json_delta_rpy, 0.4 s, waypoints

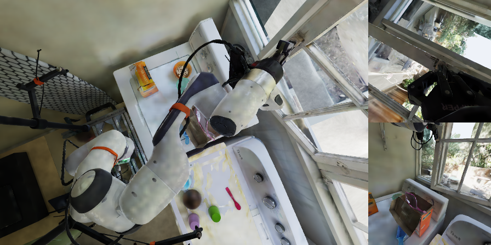R 754 40 656, 89 39 -25, 5 46 89, 12. Camera 358 -79 1171, 3 7 -100, 92 -40 0

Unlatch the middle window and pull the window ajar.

{"arm": {"position": {"x": -0.7, "y": -6.8, "z": 4.0}, "rotation": {"roll": -0.7, "pitch": -1.4, "yaw": -1.7}, "grip": 0.45}}
